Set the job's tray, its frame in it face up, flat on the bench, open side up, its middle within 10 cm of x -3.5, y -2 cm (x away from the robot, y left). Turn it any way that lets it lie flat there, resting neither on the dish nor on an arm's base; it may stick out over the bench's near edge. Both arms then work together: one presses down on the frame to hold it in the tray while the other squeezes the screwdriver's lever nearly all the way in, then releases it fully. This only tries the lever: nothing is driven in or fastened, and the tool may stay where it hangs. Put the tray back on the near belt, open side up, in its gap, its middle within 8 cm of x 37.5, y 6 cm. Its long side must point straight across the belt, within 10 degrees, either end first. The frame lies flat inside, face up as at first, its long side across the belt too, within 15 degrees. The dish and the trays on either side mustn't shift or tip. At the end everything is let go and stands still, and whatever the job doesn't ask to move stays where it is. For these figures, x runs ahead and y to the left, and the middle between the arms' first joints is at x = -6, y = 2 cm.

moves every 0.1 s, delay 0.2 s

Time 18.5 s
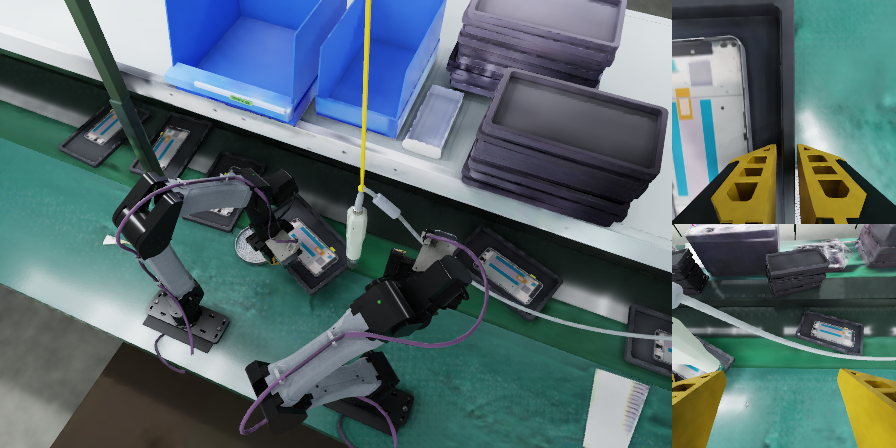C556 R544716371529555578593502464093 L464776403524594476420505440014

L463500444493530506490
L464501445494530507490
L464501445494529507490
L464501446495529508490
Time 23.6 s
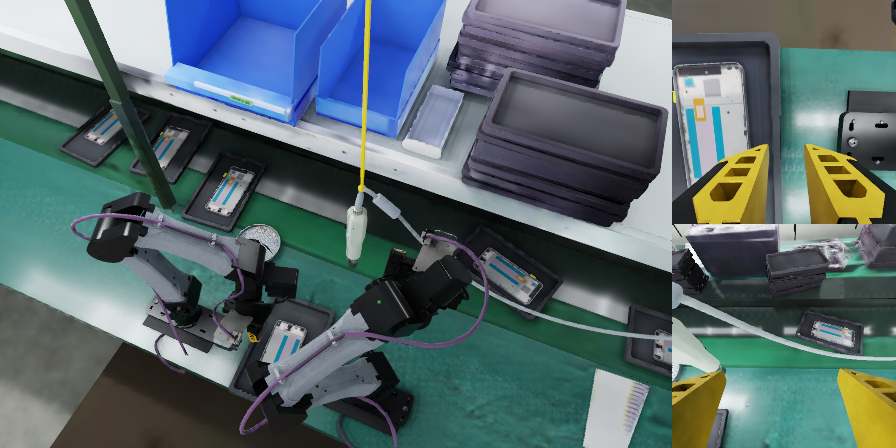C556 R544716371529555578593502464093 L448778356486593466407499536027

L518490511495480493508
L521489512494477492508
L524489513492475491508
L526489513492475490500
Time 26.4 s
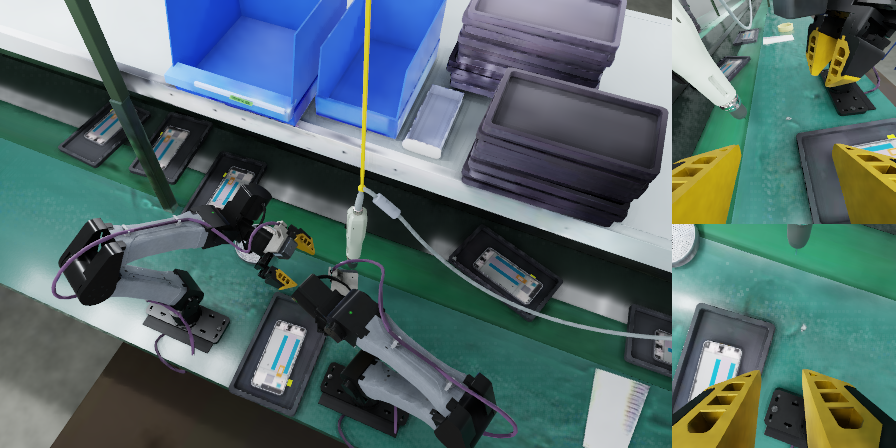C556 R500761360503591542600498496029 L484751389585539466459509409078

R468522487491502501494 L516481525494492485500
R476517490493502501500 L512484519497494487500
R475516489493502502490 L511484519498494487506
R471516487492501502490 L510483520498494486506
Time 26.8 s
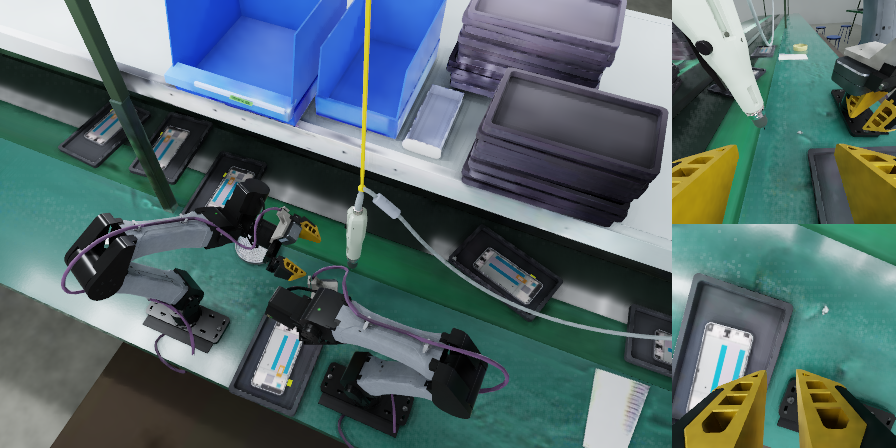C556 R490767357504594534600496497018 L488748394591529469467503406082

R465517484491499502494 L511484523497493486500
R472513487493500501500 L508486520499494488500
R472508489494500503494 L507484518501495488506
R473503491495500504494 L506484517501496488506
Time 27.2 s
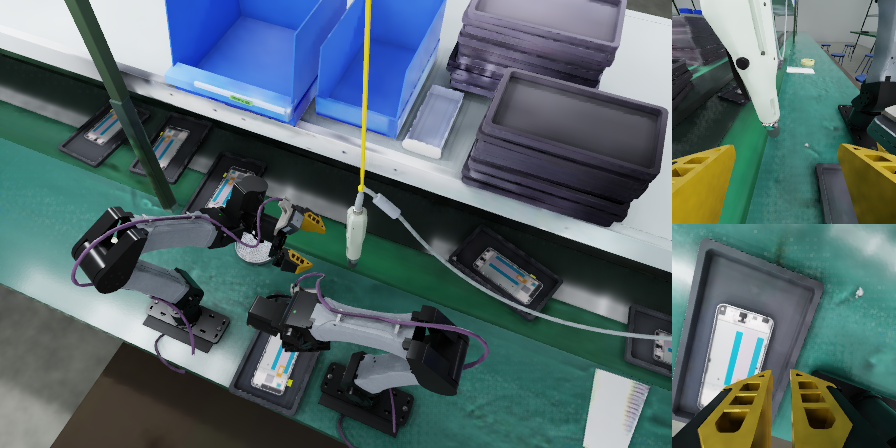C556 R482773353505596527600495501011 L491746398593522472472498404086

R474502492495500503500 L505487516501496489500
R477503492495500502500 L504488515502496490500
R482502493496500502505 L503488513503496491500
R486500494497500501505 L502490512503497492500
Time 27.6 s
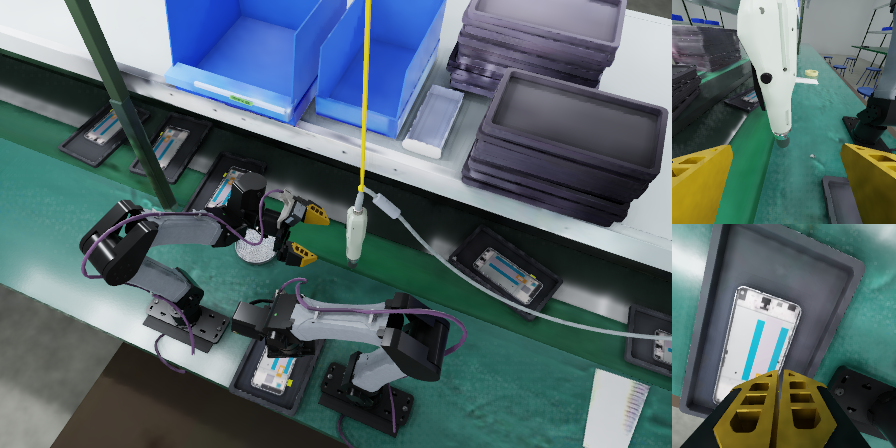C556 R475776351501598521600499502000 L493743401595515474474495404092

R488499495 L501492511503497492500
R489499495498500500500 L501492511504497492500
R490499495498500500500 L501491511504497492500
R490500495497500500500 L500492510504496493500
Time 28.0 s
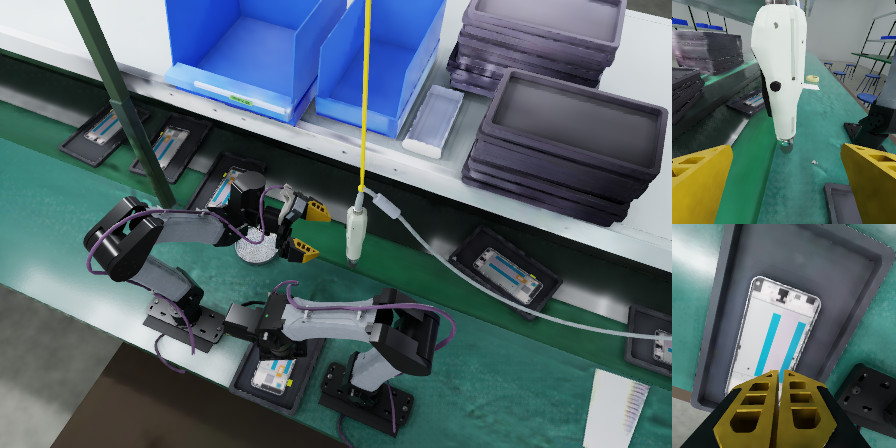C556 R471776350499598519600500503000 L493742403596512474475493404092

R490500495 L500493511504496493500
R493499496 L500494510505496494500
R496498497 L500495509505497494500
R498497498 L499495508506497495500
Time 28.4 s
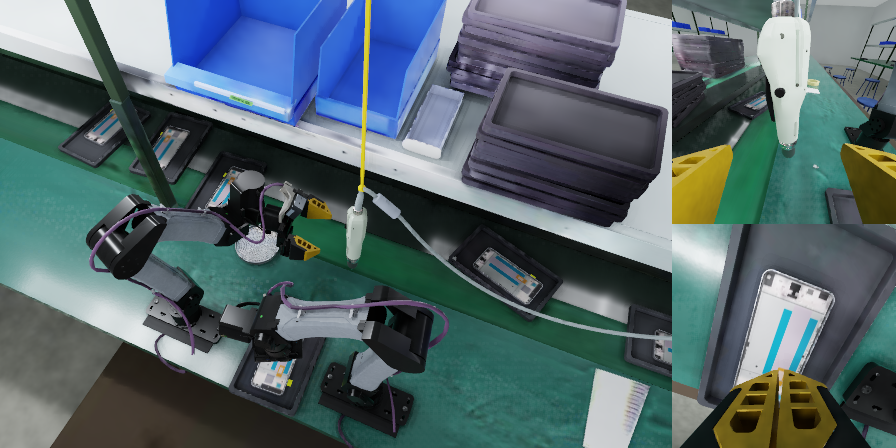C556 R469777349499599517600501504000 L494741403596510474475493403092

R499497498 L499496508506497495500
R499497498 L499496508506497495500
R500498498 L499496508506497495500
R503499499 L499496507506497495500
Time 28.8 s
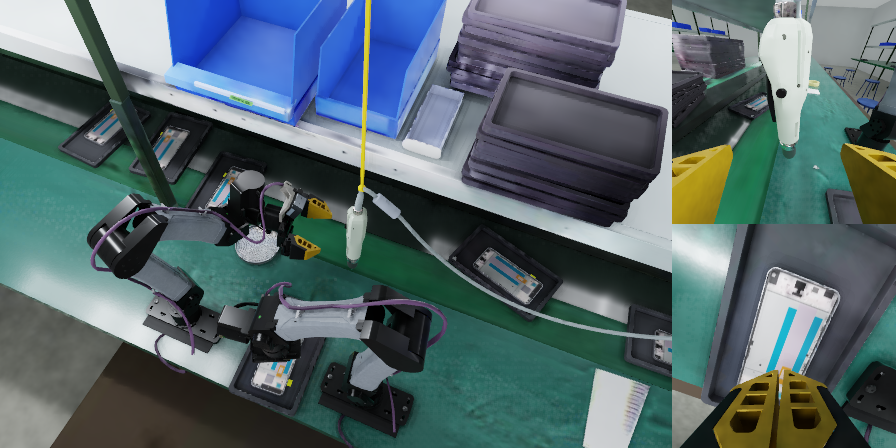C556 R467776348497599517600502503000 L494741404596510475476493403092

R505500499 L499496504505498495500
R505500499 L500496502505498496500
R505500499 L501496502504499497500
R504500499 L501496502502499498500
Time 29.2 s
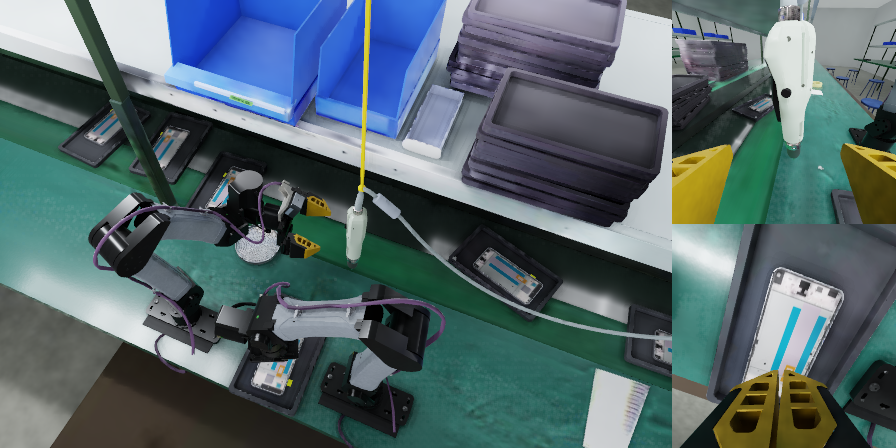C556 R467776348498599517600501503000 L493740405597508476477497403092

R503500500 L501498502
hold
hold
hold
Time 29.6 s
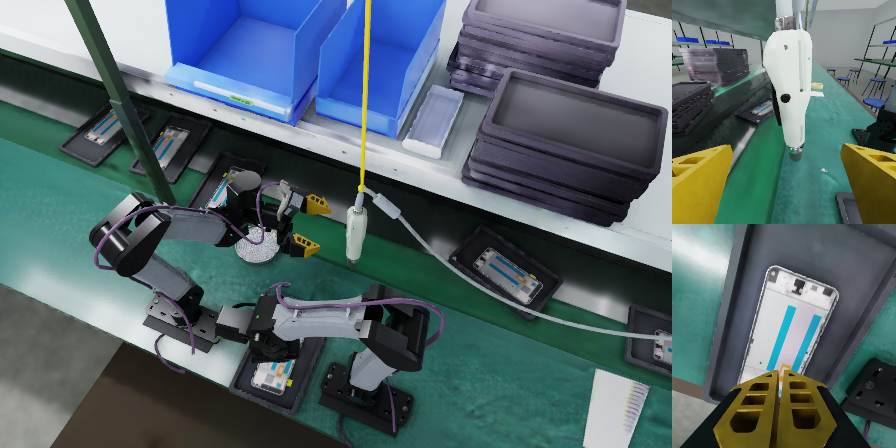C556 R468776348500599516600500503000 L494739405597506476476499403092

hold
R499504501 L503501499
R499507502 L506501497
R498515503 L513501494
R497522504 L520501490
R497528505 L526499487500500500495
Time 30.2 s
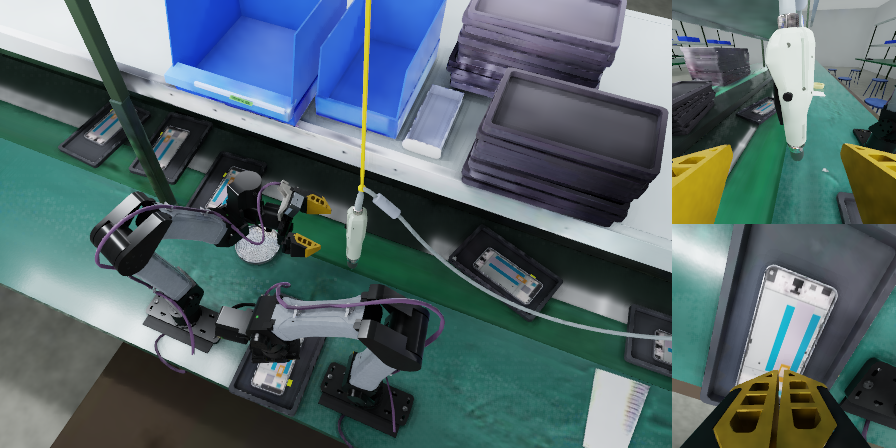C556 R468777348501599516600499503000 L494740405597507478478498403092

R498529504 L529496488501499499495
R497522504 L523491495502498497500
R496517505501499503500 L523487499502498496494
R497514504 L522486500502498496495
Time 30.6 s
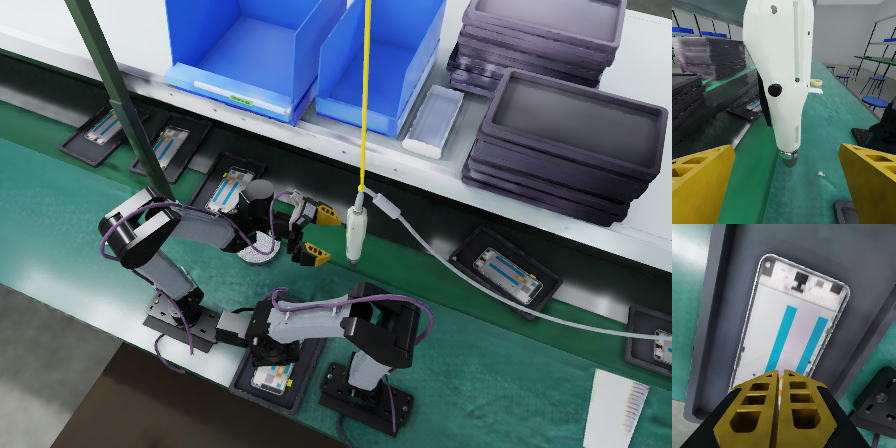C556 R468784348502599516600497503000 L501744400596510476476496403088

R499514504 L522486498502499496494
R501513503 L520486497502500496494
R501511503 L518487498502499496494
R502511503 L517487498502500497494
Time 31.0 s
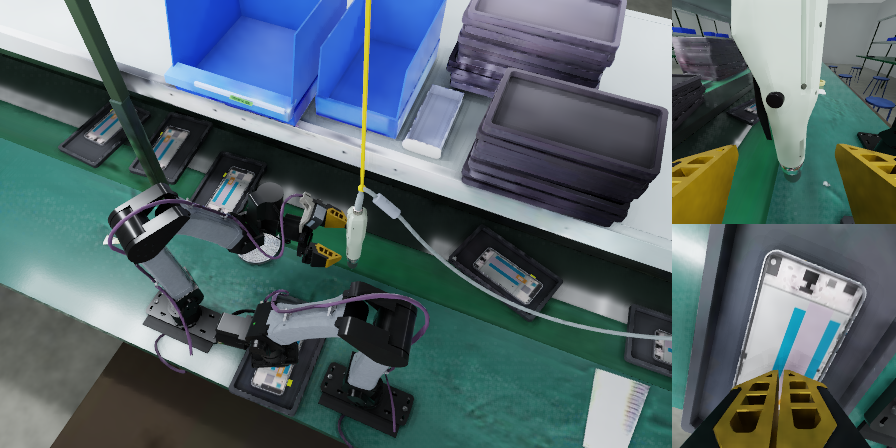C556 R467785348500599516600499503000 L506744400597510477477497403079

R502510503 L516487497502500496494
R503510503 L513487498501500496494
R503510503 L513488497501500497500
R503510503 L513487497501500497500
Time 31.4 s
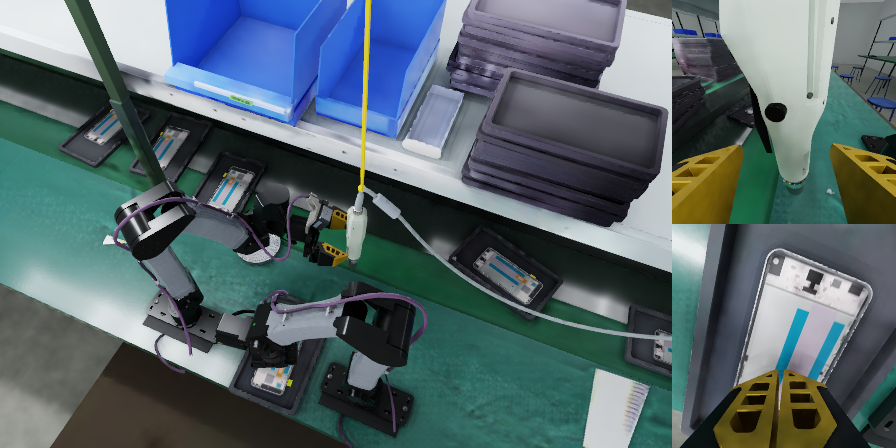C556 R467786349500599516600500503000 L509744400597510478478497402070

R503510503 L512486497501501497494
R503510503 L510488498501501497495
R505510502 L508489498501501497494
R505510502 L507490498501501497494
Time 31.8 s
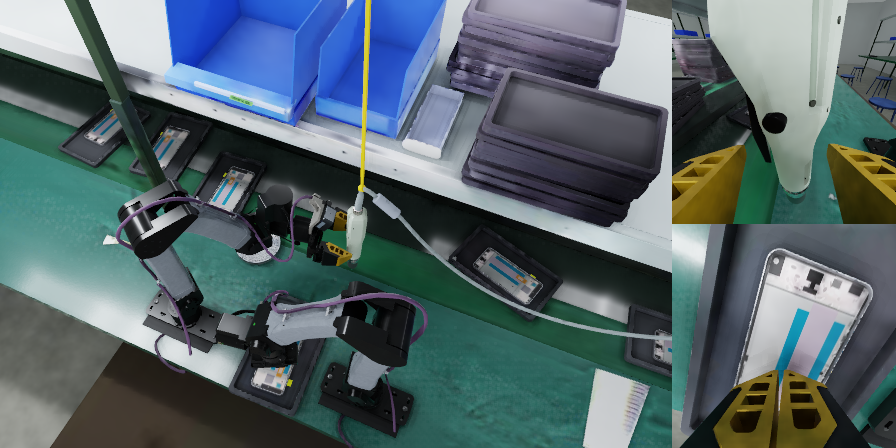C556 R467786349500599516600500503000 L510744399597510478478498402065

R505510502 L507489498501501497494
R505510502 L507488498501501497494
R505510502 L505489498501500497494
R505510502 L503493499501500498494
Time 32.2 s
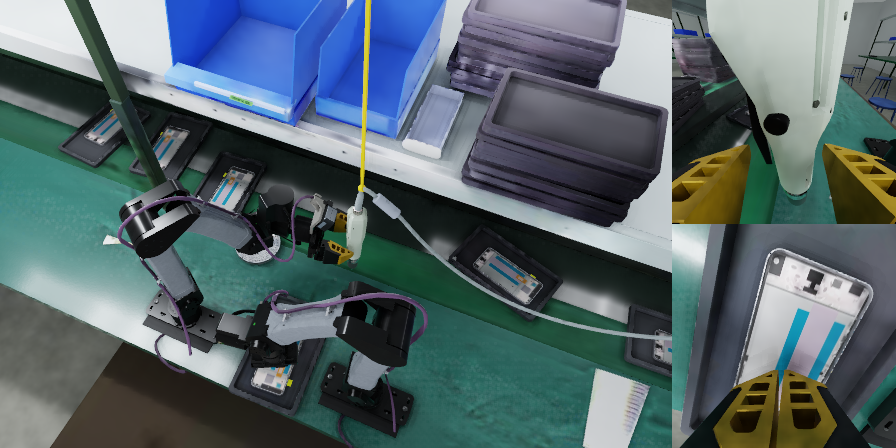C556 R467786349500599516600500503000 L511743399597509478478498403057

R505509502 L501497499500500499494
R505510502 L500498500500500500494
R505510502 L500498500500500500494
R505510502 L500499500500500500494
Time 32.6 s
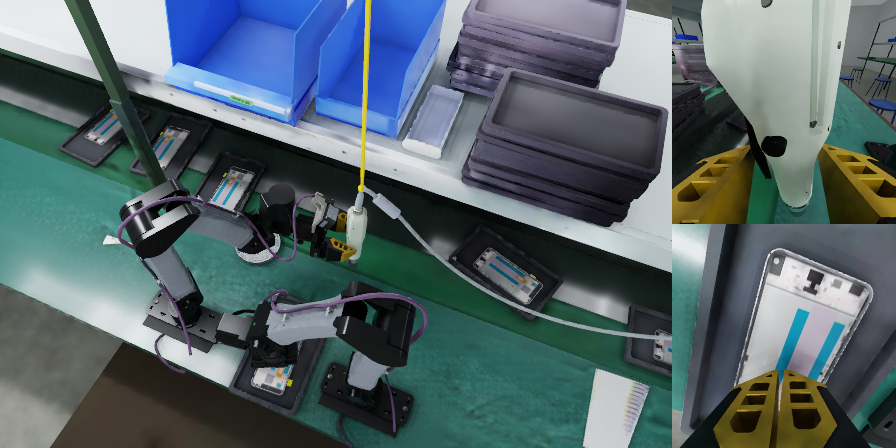C556 R467786349500599516600500503000 L512742399597508478478499403048

R505510502 L500499500500500500494
R505510502 L500499500500500500494
R505510502 L500499500500500500494
R505510502 L500499499500500500495
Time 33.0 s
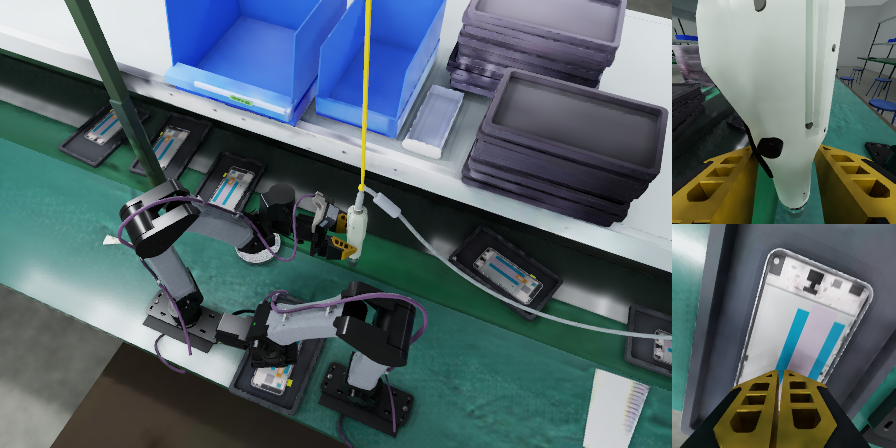C556 R467786349500599516600500503000 L512741399597508478478499403044

R505510502 L500499500500500500495
R505510502 L500499500500500500507
R505510502
R505510502
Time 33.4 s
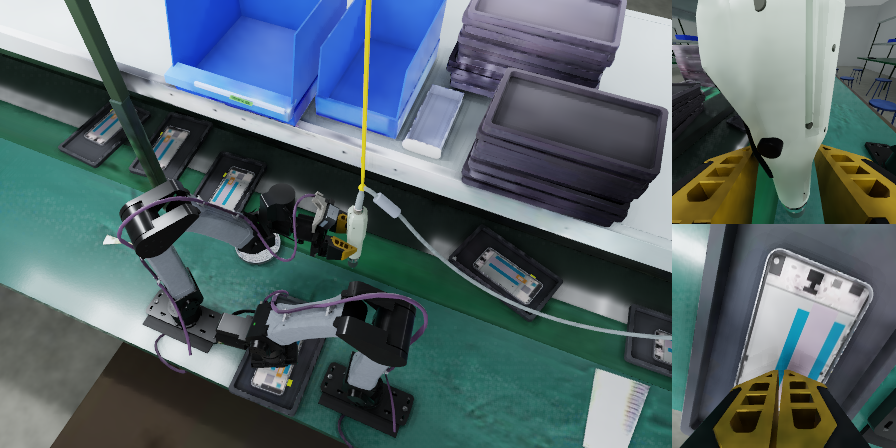C556 R467786349500599516600500503000 L512741399597507478478499403044

R505510502
R505510502
R505510502
R505510502
R505510502
R505510502
R505510502
R505510502
R505510502
R505510502
R505510502 L500500500500500500533
R505510502 L500500499500500500533
R505510502 L499500500500500500519
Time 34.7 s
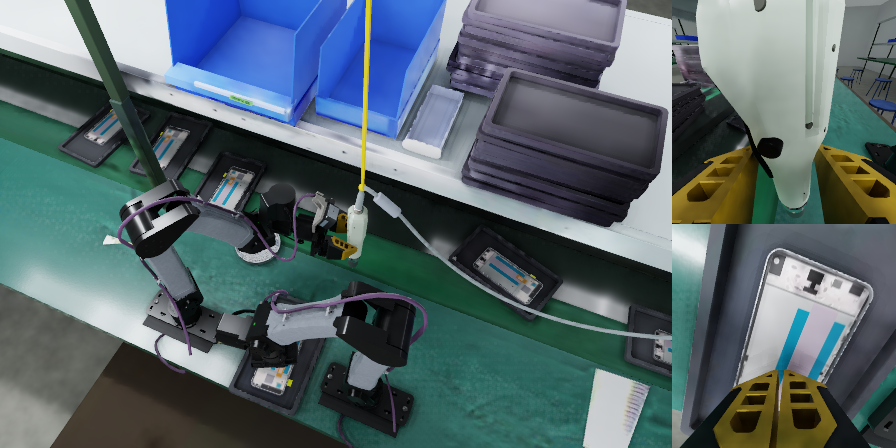C556 R467786349500599516600500503000 L512741399597507478478499403057

R505510502 L499501500
R505510502
R505510502
R505510502 L494501501
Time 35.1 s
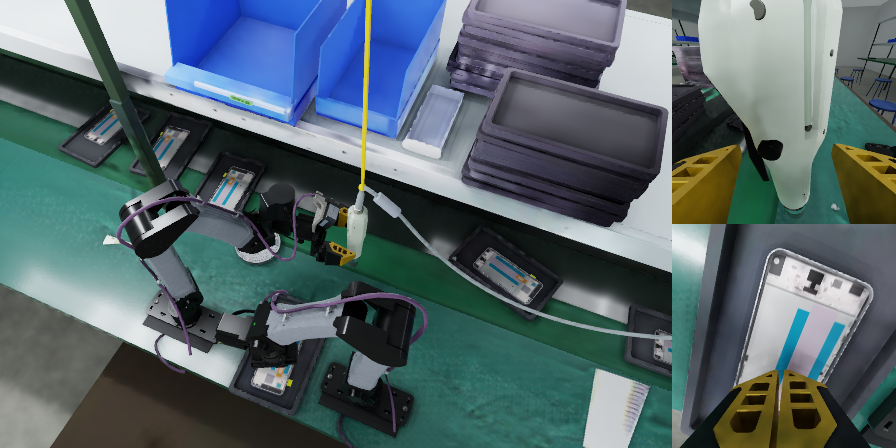C556 R467786349500599516600500503000 L512740399597507478478499403076

R505510502 L488501502
R505505502 L474501505
R505501502 L461505507
R505501502 L466511505498501503500
R508490504501501500500 L465515500496502506500
R514478506502503500500 L462519497493502508500
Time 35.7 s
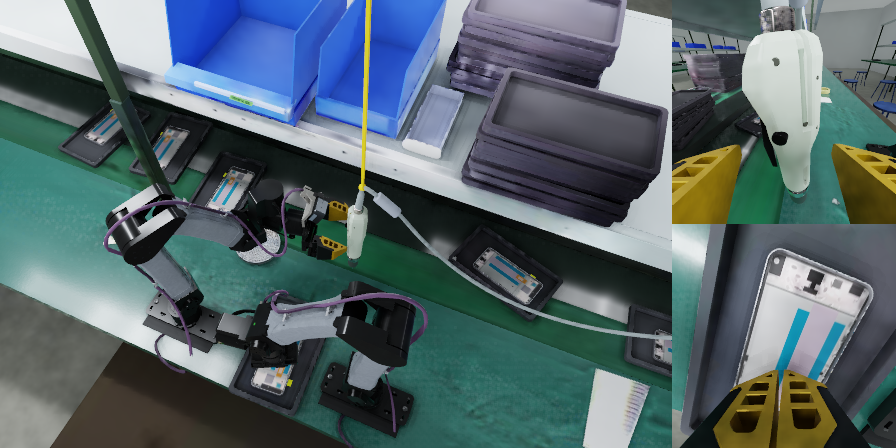C556 R467786349500599516600500503000 L503737403598504482481501402076

R524469510503506499500 L460524497490500512500
R530462513505507499500 L465526494487499514500
R531465513505507499500 L474529490486500514500
R536468514506508497500 L477534489484498516496
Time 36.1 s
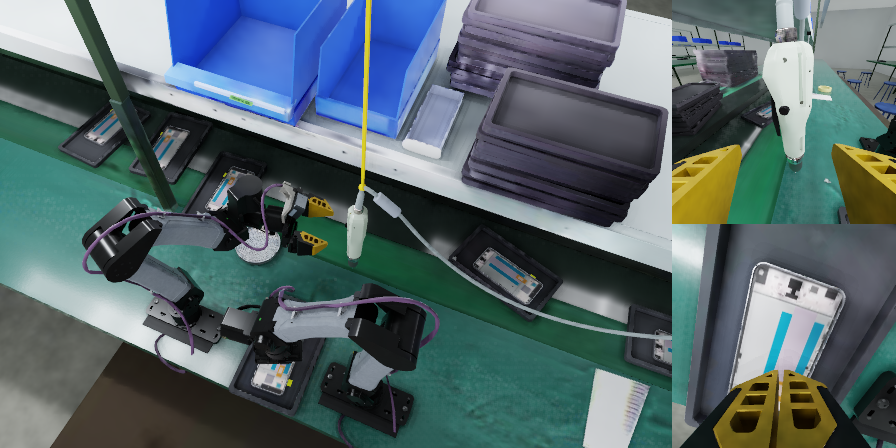C556 R472779351499599517600502497000 L493736403598508485485495401076

R540470515507508496500 L477537490483497517500
R543469516507508496500 L477535491483495518500
R543467517508508496500 L477535493483493518500
R544467516508508495500 L478537494483492519500
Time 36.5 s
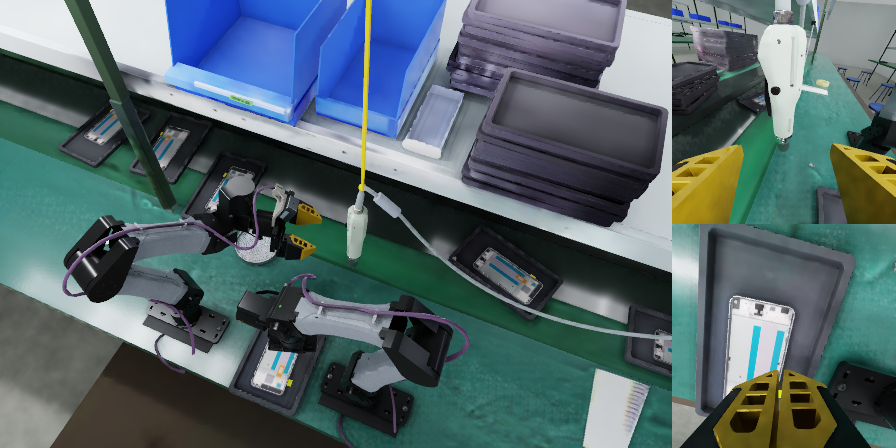C556 R481772354501598520599502487000 L488739400598516485488486402073

R544467516508508495500 L478539495482491520500
R544468515507507495500 L478540495482490520495
R545468515507507495500 L478538494483490520495
R544468514507506494500 L479535494484490520500
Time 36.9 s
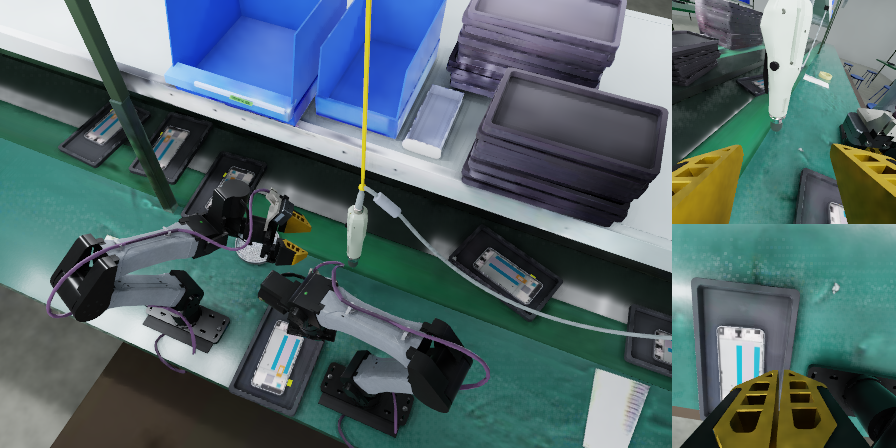C556 R492763359504597525597502474000 L483744398596527490497474404071

R543469513507505494500 L478535492485489521500
R542469512507505494500 L478533490485488522500
R535474510506503495500 L481526491488490518500
R528478507506500495500 L481524489488489519495
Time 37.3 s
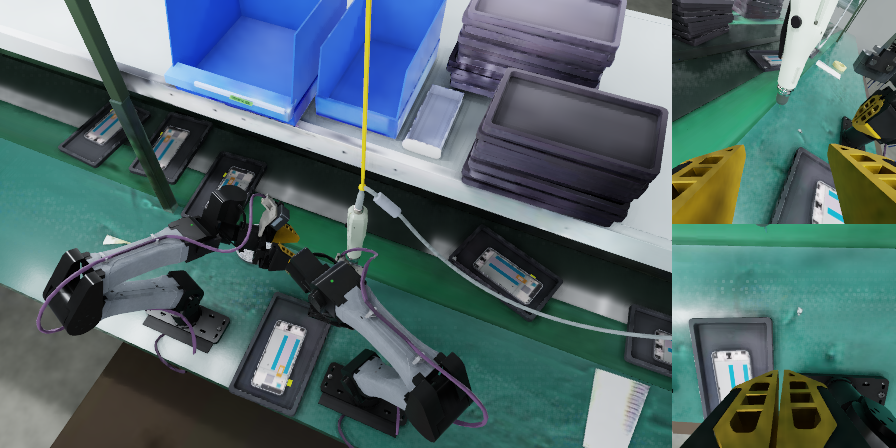C556 R506754365510595529592502461000 L477751396590543496514462409068

R522481506505499496500 L479524489488487521495
R515485504504498496500 L478524486489485523495
R509488503504498497500 L476524486489482524500
R505492502504497498500 L475526486490480525500
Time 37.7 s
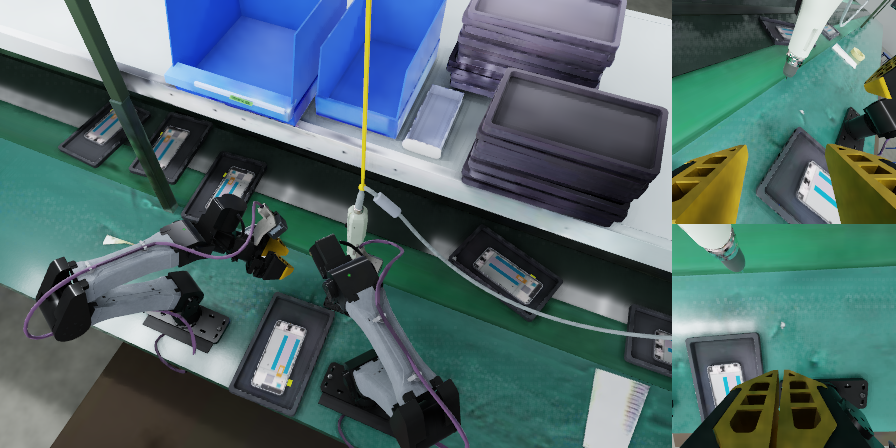C556 R511750366513594530591501458000 L472756392583556499527458413063

R505493502504498498500 L473527487491478525500
R504493502504498498500 L473526489494477525495
R504492502504499499500 L473525490496475525495
R504493502504500499500 L475523491498474523495
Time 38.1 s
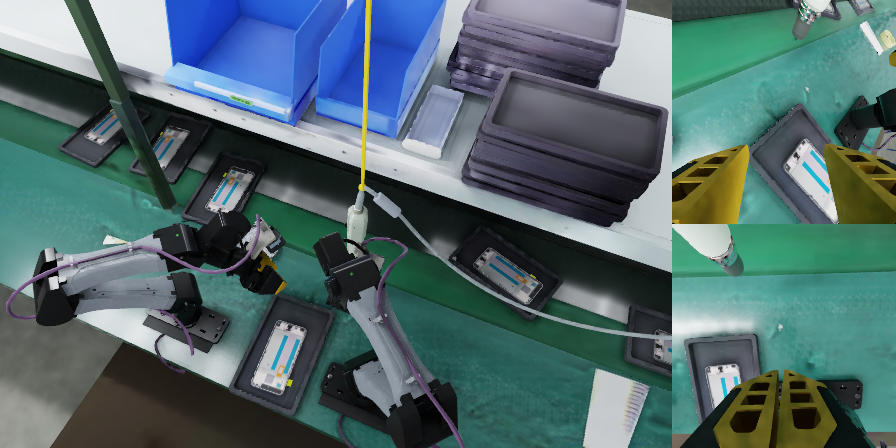C556 R511750366513594530592500461000 L467761383570572503546459421060

R503495502503500499500 L476522493500473523500
R502497501 L477522494502473521500
L478519493503473519500
L479518491505474517495
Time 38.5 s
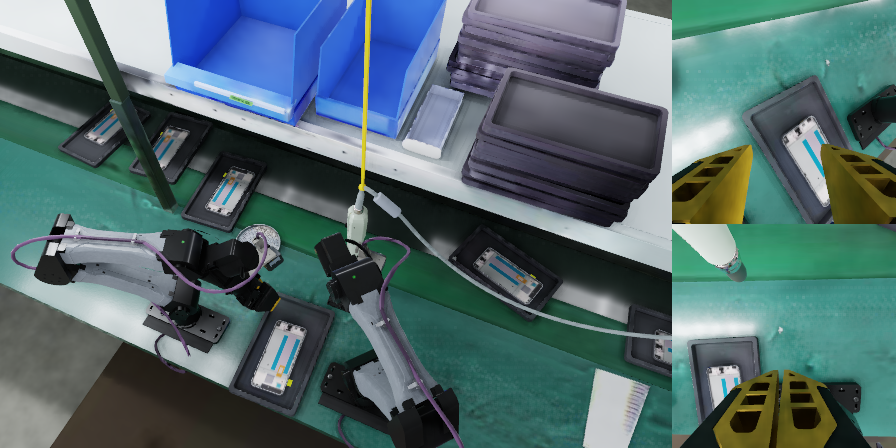C556 R512748366514593533592500461000 L462766375552585510565469430056

L480516490506474516495
L481515488508475515495
L482513489508476513500
L484510494508480510500
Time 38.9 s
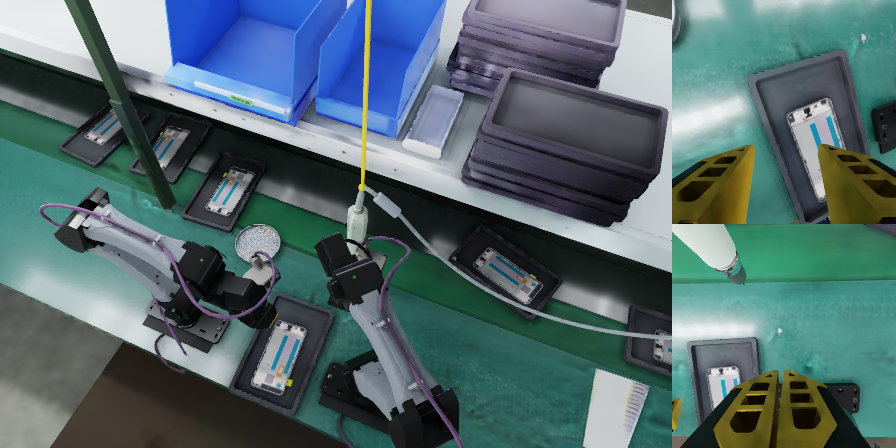C556 R512748367514593534592500461000 L458771367535592518579481442051

L484509498508482508500
L486506500508486507500
L486507500509489508500
L487506502509491508500
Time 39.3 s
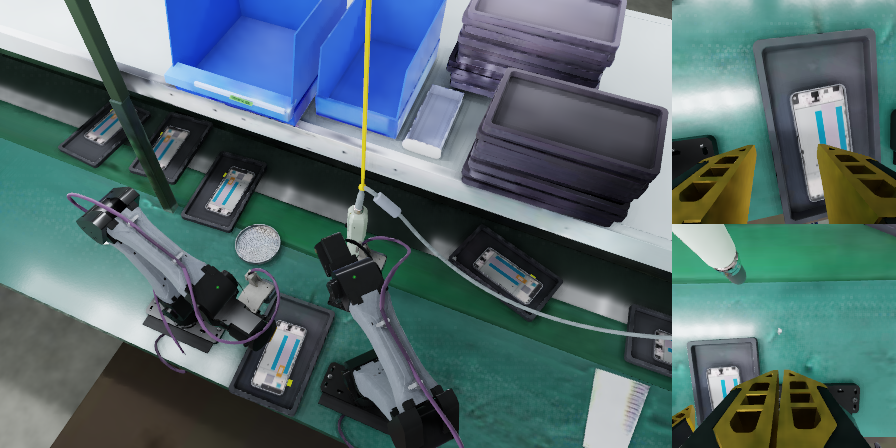C556 R512748367514593534592500461000 L456774360524594525589489455049

L487506504509492508500
L487504507508494507500
L487504508508495507500
L486504507509496508500
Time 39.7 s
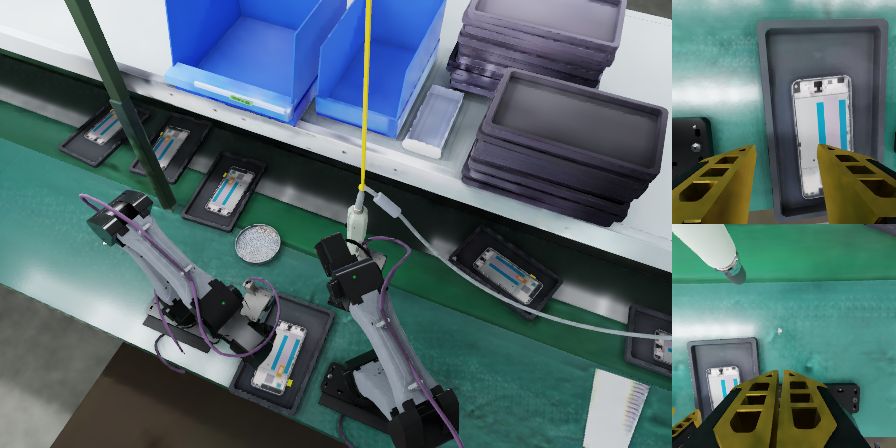C556 R512748367514593534592500461000 L456775357521594527592491461049

L486505505509496509500
L486505507509497508500
L486504510508498508500
L486503512508499508500
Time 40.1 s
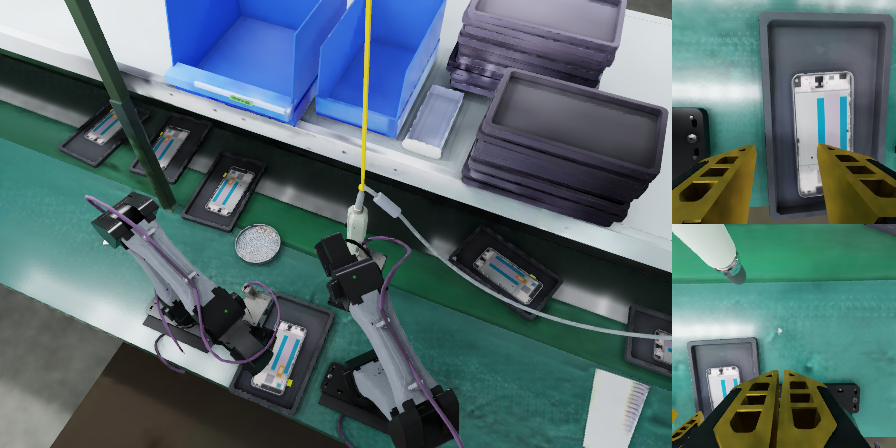C556 R512748367514593534592500461000 L456776355519594529593492464049

L486503513508499508500
L486503513508500508500
L486503513508500508500
L488502511507500507500
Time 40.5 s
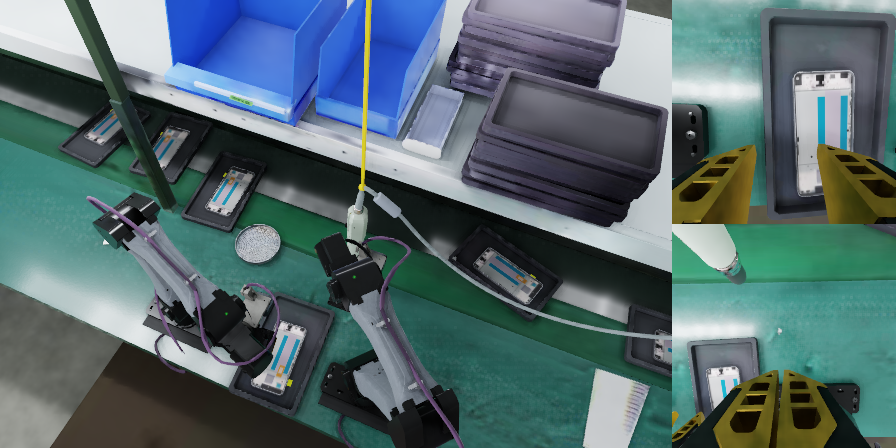C556 R512748367514593534592500461000 L455776356518594530593493465049

L491501509505500505500
L494500506504500503500
L497500503
L499500502
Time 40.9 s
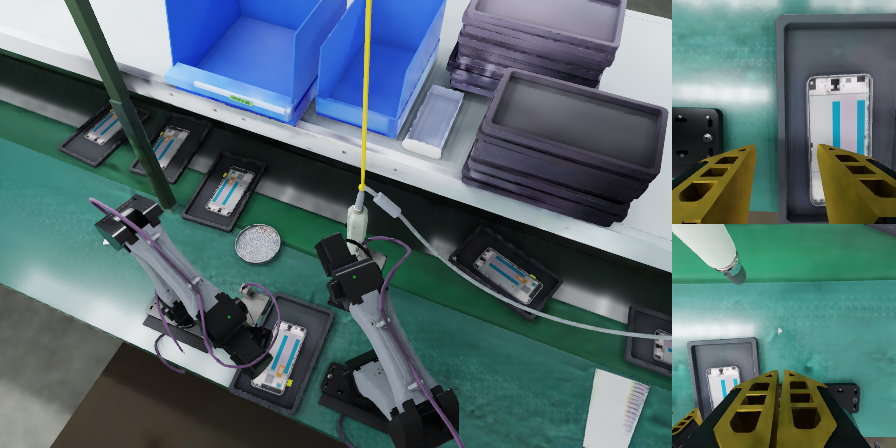C556 R512748367514593534592500461000 L452777358513593534594500465049

hold
hold
hold
hold
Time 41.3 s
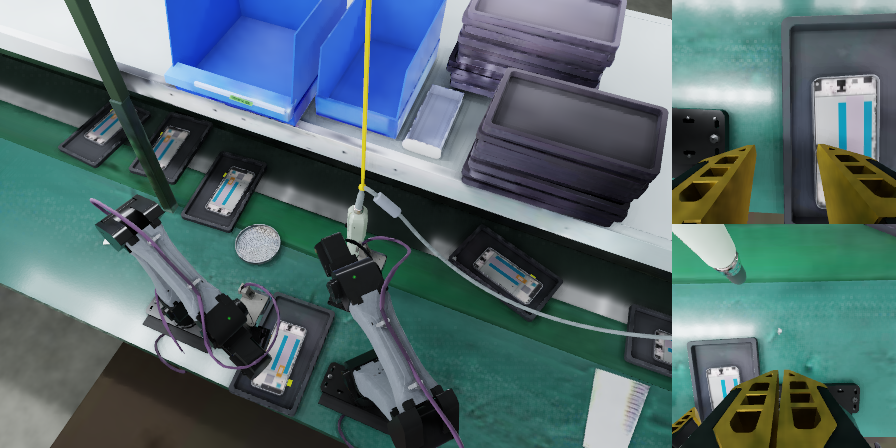C556 R512748367514593534592500461000 L452777358512593536594502465049

hold
L502507501
L502514501
L502522501
L501530501
L501528500
